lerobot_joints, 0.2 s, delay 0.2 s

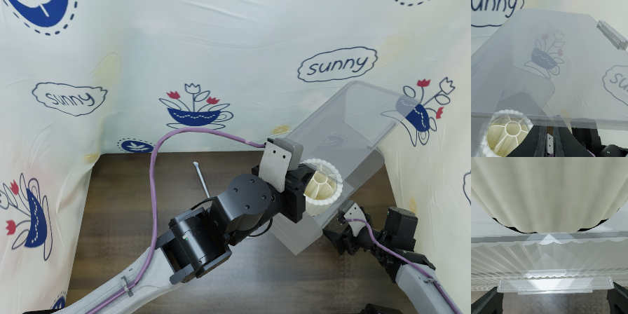R joints -13 68 22 -9 -41 -42, 266 -260 96, 57 54 -62, 68 -74 -2, 75. L joints -58 90 95 -16 -4 -28, 274 -105 451, 58 -79 -20, -67 -60 45, 5. Camera 60 40 938, 45 -3 -89, -3 -100 2
{"right_j1.pos": -13.2, "right_j2.pos": 67.8, "right_j3.pos": 21.7, "right_j4.pos": -9.4, "right_j5.pos": -40.9, "right_j6.pos": -42.4, "right_grip.pos": 83, "left_j1.pos": -57.8, "left_j2.pos": 90.3, "left_j3.pos": 95.4, "left_j4.pos": -16.3, "left_j5.pos": -4.1, "left_j6.pos": -28.0, "left_grip.pos": 5}

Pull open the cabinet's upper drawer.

{"right_j1.pos": -15.1, "right_j2.pos": 66.3, "right_j3.pos": 22.3, "right_j4.pos": -13.7, "right_j5.pos": -41.1, "right_j6.pos": -45.4, "right_grip.pos": 79, "left_j1.pos": -57.8, "left_j2.pos": 90.3, "left_j3.pos": 95.4, "left_j4.pos": -16.3, "left_j5.pos": -4.1, "left_j6.pos": -28.0, "left_grip.pos": 5}
